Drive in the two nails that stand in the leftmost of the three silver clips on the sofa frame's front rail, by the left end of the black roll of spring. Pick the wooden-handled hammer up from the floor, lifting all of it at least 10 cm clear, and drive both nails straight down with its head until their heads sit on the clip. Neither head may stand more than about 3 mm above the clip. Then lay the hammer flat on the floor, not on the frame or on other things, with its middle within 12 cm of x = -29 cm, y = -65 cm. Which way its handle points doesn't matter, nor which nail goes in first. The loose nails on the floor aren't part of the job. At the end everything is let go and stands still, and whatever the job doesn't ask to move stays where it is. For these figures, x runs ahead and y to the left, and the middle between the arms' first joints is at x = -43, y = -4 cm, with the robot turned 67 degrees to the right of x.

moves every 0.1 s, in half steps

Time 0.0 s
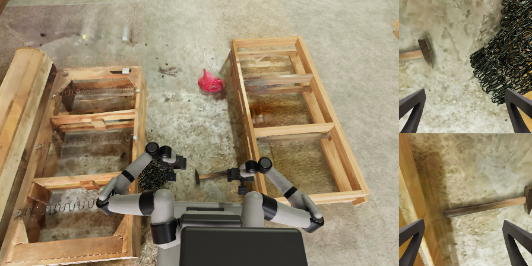C560 R554809350497600501400496503089e612746289 L466802364499600498400499500089e408740305

R486504510500514506467 L484492505498486499500
R475508519500528513467 L464480514497472501500
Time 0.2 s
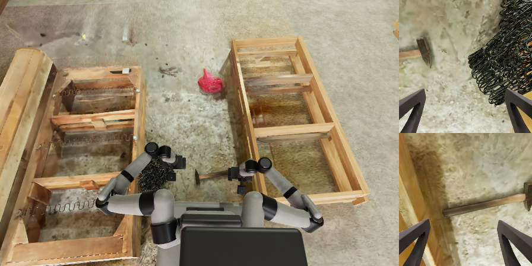C560 R553809351496600501400495506077e612746289 L465802364499600497400499498089e408740305

R453520529496544520479 L439468514493454502500e476424482
R443532534493554523500e480544502 L425462511491446501500e476408477
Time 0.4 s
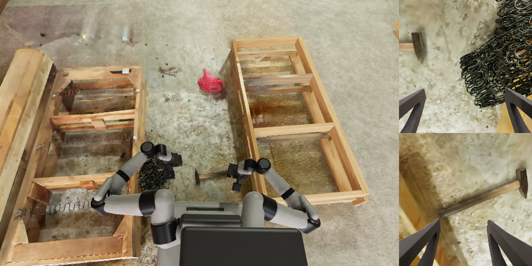C560 R549809355489599502403489520053e610750288 L460800365500600494401499483089e406735303

R429548538491562522500e466562508 L401454512492440506500
R424556545490564518500 L393456505489438507500
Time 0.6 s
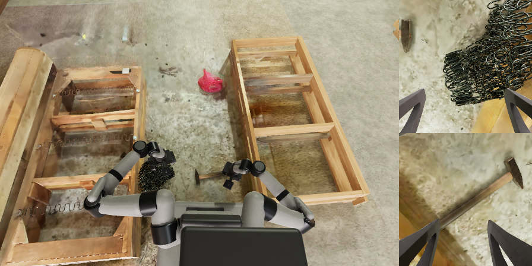C560 R540816360480598503414481547054e606758289 L448795365500599488409495458089e403723299

R414564552487564515500 L388460495485438506500
R407580541481564513500e415592523 L385460492485438506500
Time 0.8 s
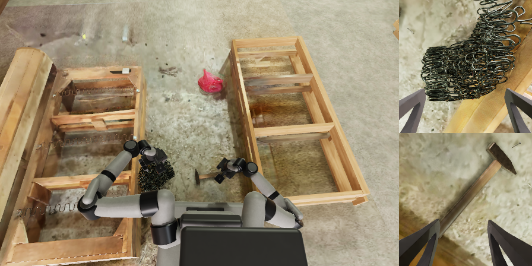C560 R532823365477597503428481567054e598768291 L437792364501598482421490440089e402716295

R408590537479564506500e407578528 L382462487485438506500
R416588544484562499500 L382464480484438505500
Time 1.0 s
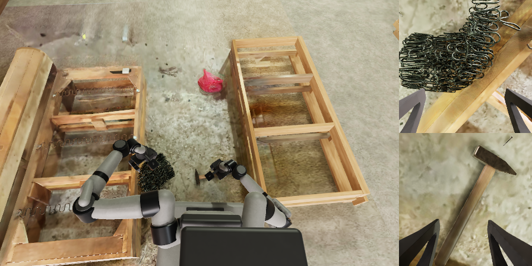C560 R524833369476597501446486583054e588775293 L426788362504597478436485425089e402710292

R428584548486558491500 L382470474484438505500
R433586533485552487500 L384474468482438505500
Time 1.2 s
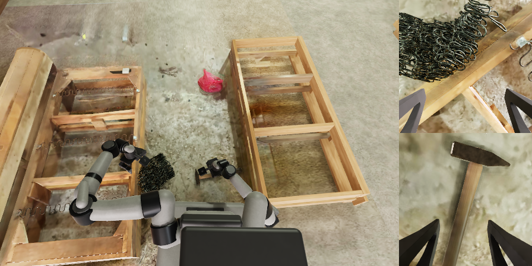C560 R518842374481598501464492593054e577781297 L414786360509596473454480413089e402705290

R447572521489542484500e412520543 L386476463482438505500
R461554517492532485500e431506543 L390478462482438505500
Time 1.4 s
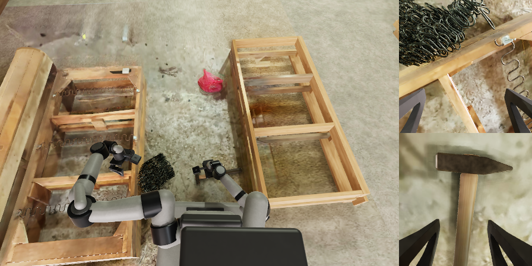C560 R512850374487599498477499597054e569783300 L403784356514594470475474407089e403702288

R484522518499516491500 L404484460484442505500
R496504511501506498500 L414490461486446504500
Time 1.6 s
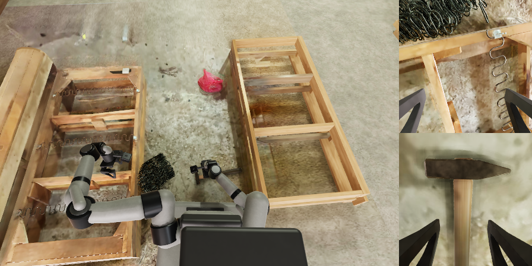C560 R511852376489599498481500598054e566783303 L393783353518593469495470405089e403700287

L436496464489458503500
L450498471491464501500
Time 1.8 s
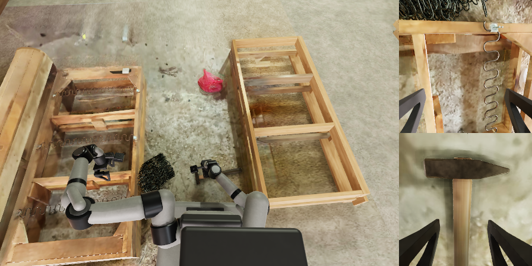C560 R511852376489599498481500598054e566783303 L386782349522593469509467406089e403699286

Re508492509 L480498485494482498500
Re508492509 L496498494498494499500
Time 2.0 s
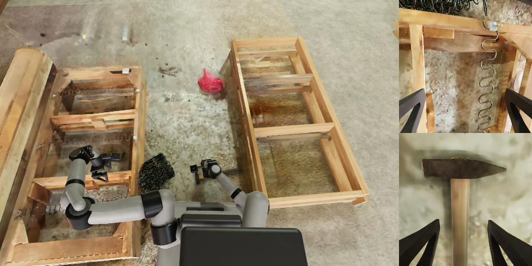C560 R511852376489599499482499598054e566783303 L384782348523592469514465407089e403699286

L504500499
R504504495 L504500501
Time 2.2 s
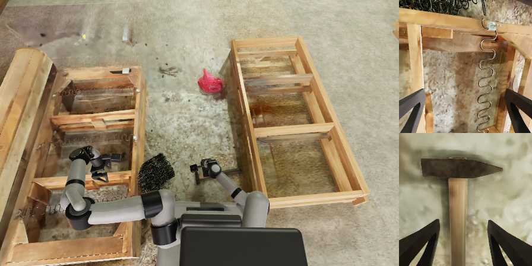C560 R511851377489599500481498598054e566782304 L384782348523592468514465407089e403699286

R502504494 L503498503
R499504496 L503498503
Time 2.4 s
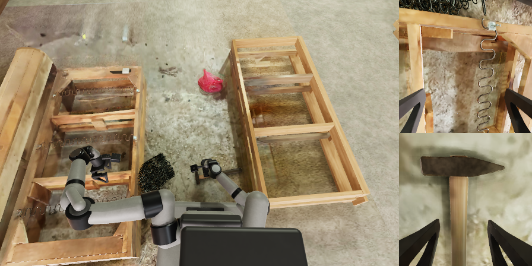C560 R512851377489599499481499598054e567782304 L384782348523592468514465407089e403699286

hold
hold
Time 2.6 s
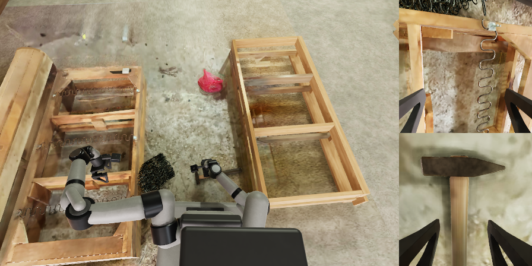C560 R512851377489599499481499598054e567782304 L384782348523592469514465407089e403699286

hold
hold
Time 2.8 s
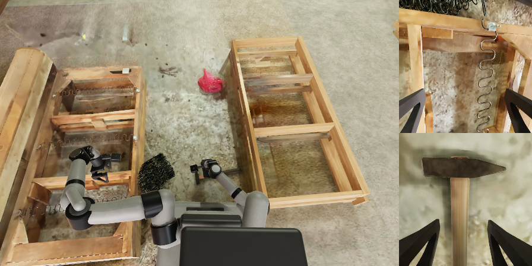C560 R511852377489599499481499598054e567782304 L384782348523592469514465407089e403699286

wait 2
R501518496
R503536490
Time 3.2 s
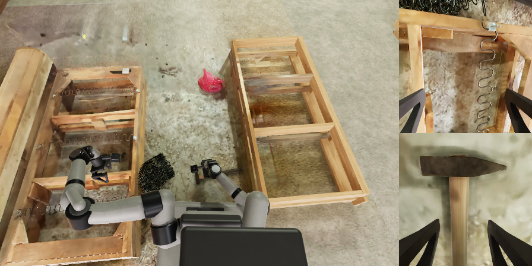C560 R512853377489599500482498598054e567782304 L384782348523592469514465407089e403699286

R504554489
R499562489498500499500
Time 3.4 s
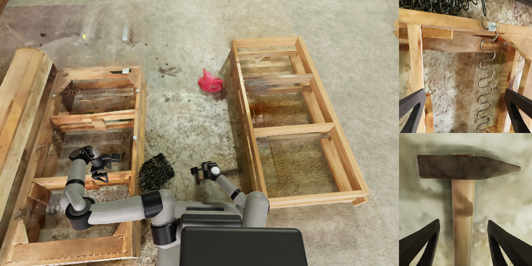C560 R512858375490599499482499598054e565783303 L384782348523592469514465407089e403699286

R499550496
R496532501
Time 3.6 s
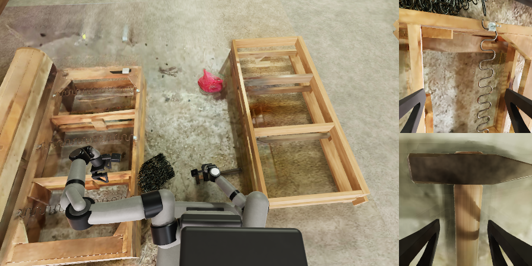C560 R513864374490600498483500598054e563784303 L384782348523592469514465407089e403699286

R496516505
R500508506
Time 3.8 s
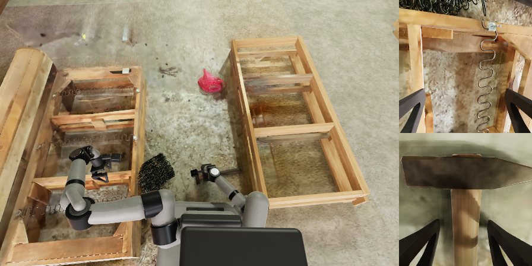C560 R512866374490599498483500598054e562784303 L384782348523592469514465407089e403699286

R501502504
hold
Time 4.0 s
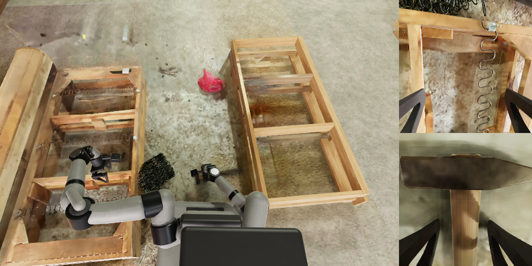C560 R512866375490599498483500598055e562784304 L384782348523592469514465407089e403699286

hold
hold
R501500503500500500460
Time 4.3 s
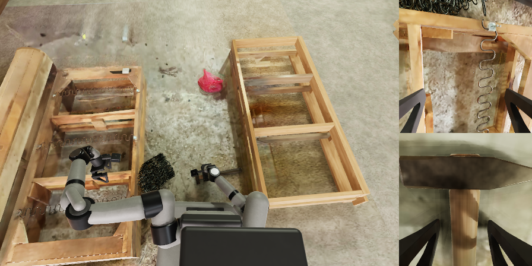C560 R512866375490599499482500598048e562784304 L384782348523592469514465407089e403699286

R500502500500500500460
R500502500500500500460
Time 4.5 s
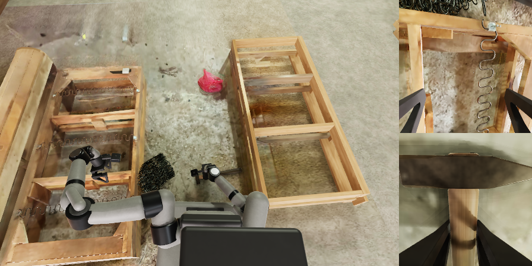C560 R512866375490599499483500598028e562784304 L384782348523592469514465407089e403699286

R501502498500498500473
R501502498500500500474
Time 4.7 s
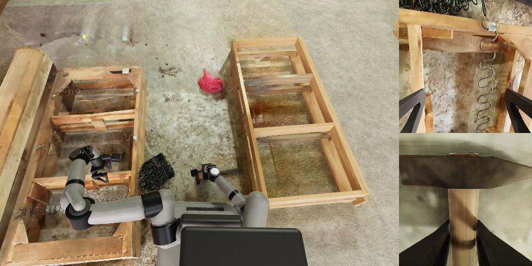C560 R512866375490599499482500598028e562784304 L384782348523592469514465407089e403699286

R498502499500500500473
R500500500
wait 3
R498480499
R496458499
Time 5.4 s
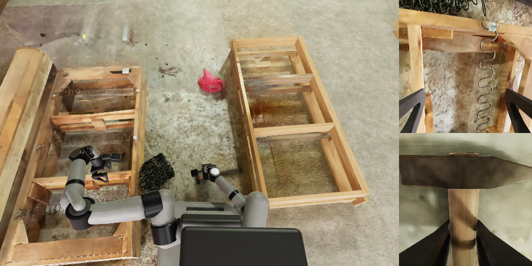C560 R513865374490600497482501598028e563784303 L384782348523592469514465407089e403699286

R487420500508498502490
R476388509519496506490
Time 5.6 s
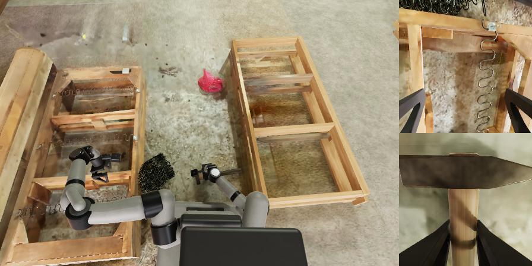C560 R511857373489599500482498598028e566784301 L384782348523592469514465407089e403699286

R460370506529492507490
R453370495534492507490
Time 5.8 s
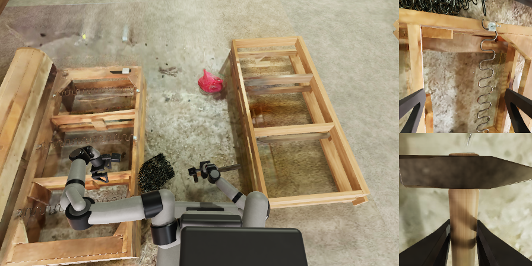C560 R507845373487599511479487597028e570783299 L384782348523592469514465407089e403699286

R438372484533490509490
R430374483534490511490
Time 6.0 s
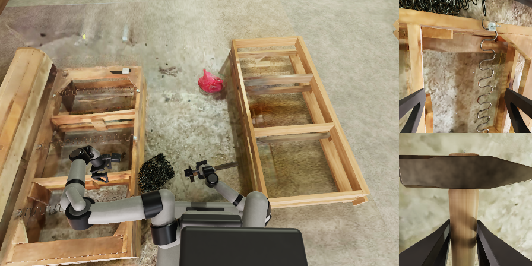C560 R500833371484596521476475594028e572782298 L384782348523592469514465407089e403699286

R422382481534488513490
R416382481536486514490e495488515
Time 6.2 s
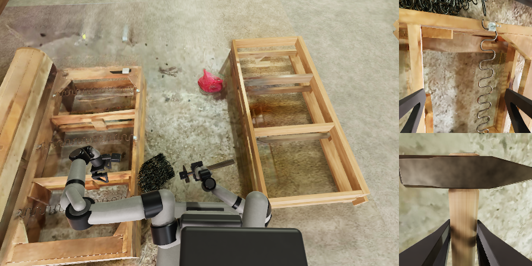C560 R493824367479593530472465589028e572782298 L384782348523592469514465407089e403699286

R407386482537486514490e485492520
R399386482539484517490
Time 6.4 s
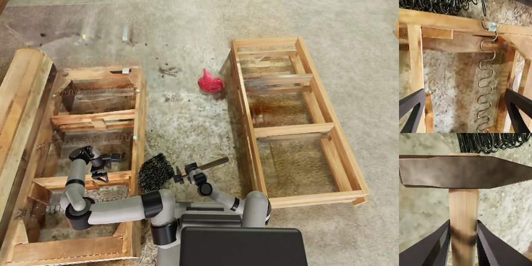C560 R483815364474588539468454583028e570781299 L384782348523592469514465407089e403699286

R391392479540482519490
R387396474541480522490
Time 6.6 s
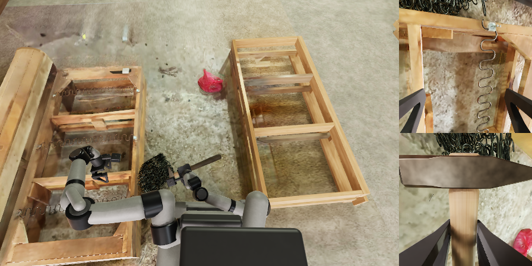C560 R472806361465581548466442574028e567782300 L384782348523592469514465407089e403699286

R384406468540478526490
R383414466540476526490
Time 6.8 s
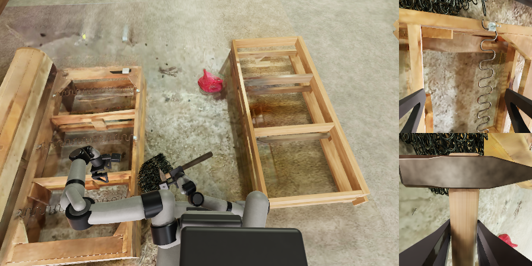C560 R461798357455571555465430562028e563783300 L384782348523592469514465407089e403699286

R378426460539472528490
R373432452541468530490
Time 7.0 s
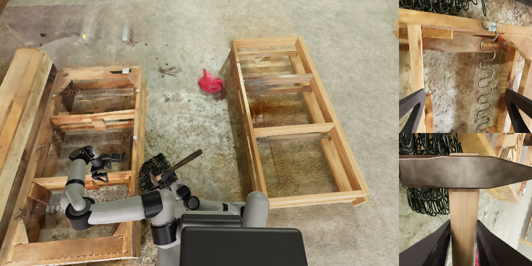C560 R449793353444558559466419548028e558784300 L384782348523592469514465408089e403699286

R381446453538466533490
R385456452535464535490
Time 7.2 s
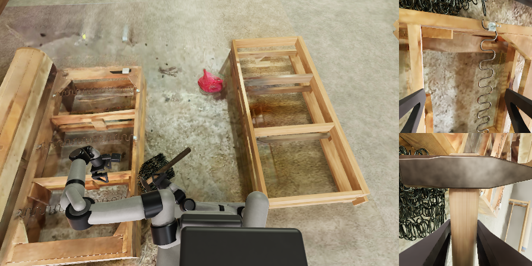C560 R437789348431544557470411533028e555785299 L384782348523592469514465408089e403699286

R397470456532464536490
R405476456530462537490
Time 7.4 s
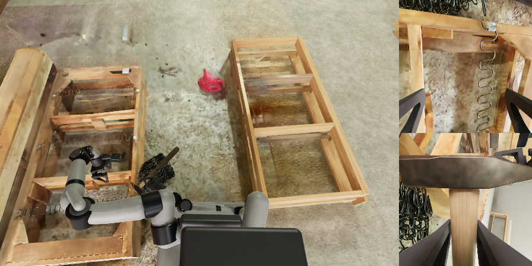C560 R427789342419530550476405519028e552785299 L384782348523592469514465408089e403699286

R419484463524464535490
R433488474522468535490
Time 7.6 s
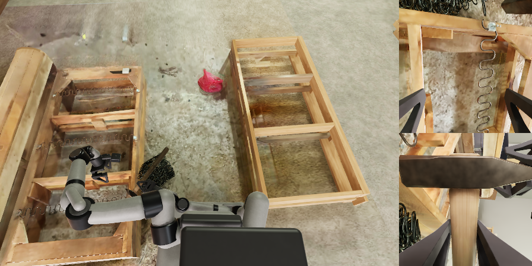C560 R420790339411517541485402508028e549785300 L384782348523592469514465408089e403699286

R450488479517472531490
R459488483513476525490
